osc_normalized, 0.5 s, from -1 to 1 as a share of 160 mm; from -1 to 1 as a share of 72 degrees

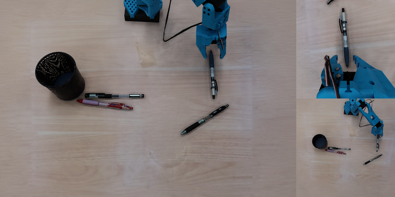R 150 190 41, 16 18 -97, -5 -98 -19, 31. Camera 466 47 538, -36 -3 -93, -6 100 0

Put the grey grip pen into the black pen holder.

[-0.001, 0.012, 0.000, 0.005, -0.007, 0.014, 0.47]
